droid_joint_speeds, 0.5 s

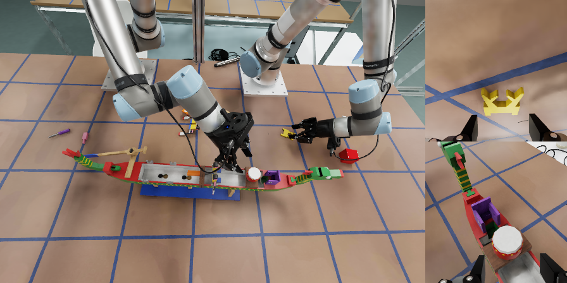R joints 115 -60 96 -164 -68 -25, 598 154 194, 36 58 -73, 84 -54 -2, 60. L joints -48 -113 -115 -85 76 -14, 370 441 33, -33 -63 -71, 88 -47 0, 56. Camera 816 17 706, -50 7 -86, 2 100 6

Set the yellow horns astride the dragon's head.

[0.00, 0.00, 0.00, 0.00, 0.00, 0.00, 0.33, -0.01, -0.01, -0.06, 0.07, -0.01, -0.01, 0.37]
